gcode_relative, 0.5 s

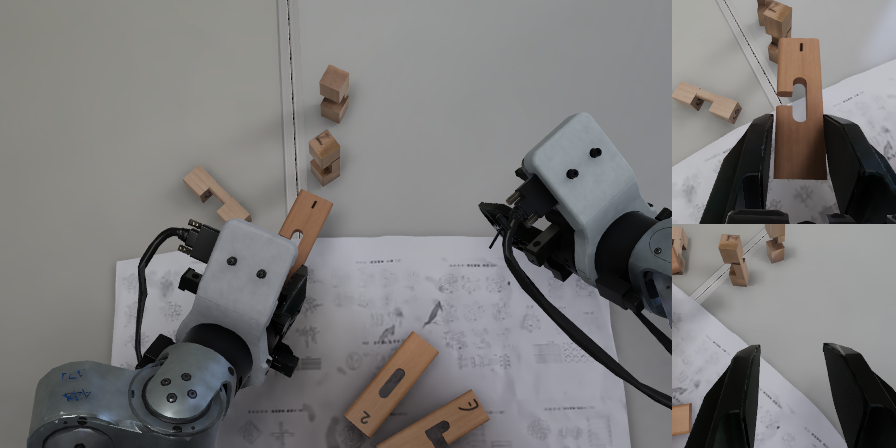R 342 -119 125, 52 57 -64, 73 -68 -1, 33. L 278 47 91, 74 -25 -62, -33 -94 -1, 28. Camera 117 -12 708, 31 3 -95, 10 -99 0

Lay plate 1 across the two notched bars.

T1 G91 G1 X0.0 Y0.0 Z0.0 A0.0 B0.0 C0.0 S34.5
T2 G91 G1 X44.5 Y6.5 Z2.8 A0.1 B0.2 C8.9 S0.0
